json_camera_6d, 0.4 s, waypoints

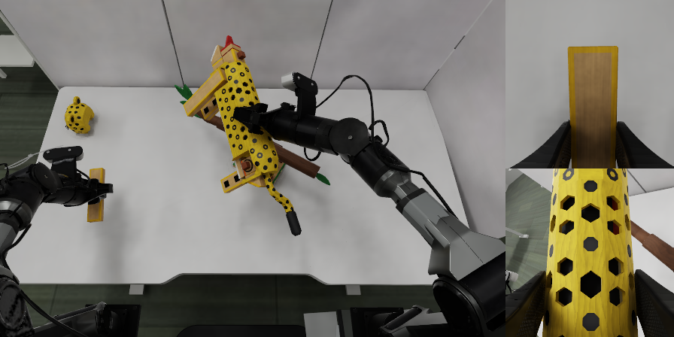R -2 -104 657, -74 -28 61, 62 3 78, 62. L -372 59 777, 4 15 99, 99 -11 -2, 31. Camera 856, 2 -43 -90
{"right": {"position": [-0.002, -0.104, 0.657], "rotation": [0.237, -0.959, -0.158, 0.625, 0.026, 0.780], "gripper": 0.062}, "left": {"position": [-0.372, 0.059, 0.777], "rotation": [-0.105, -0.983, 0.148, 0.994, -0.109, -0.023], "gripper": 0.031}}

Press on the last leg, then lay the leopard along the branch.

{"right": {"position": [-0.002, -0.104, 0.657], "rotation": [0.237, -0.959, -0.158, 0.625, 0.026, 0.780], "gripper": 0.021}, "left": {"position": [-0.327, 0.030, 0.758], "rotation": [0.088, -0.994, 0.058, 0.987, 0.079, -0.139], "gripper": 0.000}}
